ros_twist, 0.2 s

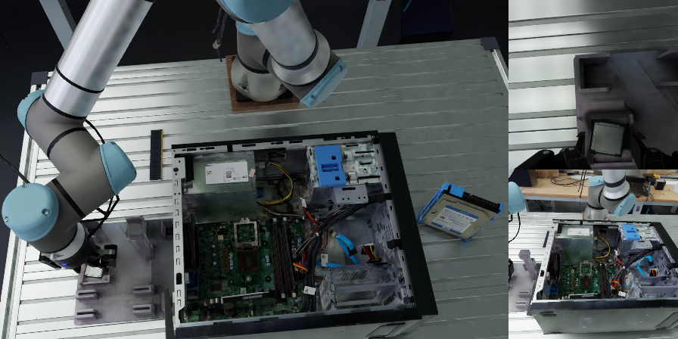R 447 -387 32, 0 -1 -100, 7 100 -1, 53. Camera 751 -93 974, -46 4 -89, 10 100 0

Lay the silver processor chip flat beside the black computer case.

twist: {linear: {x: 0.000, y: -0.001, z: -0.009}, angular: {x: 0.00, y: 0.00, z: 0.00}}
gripper: {position: 0.053}
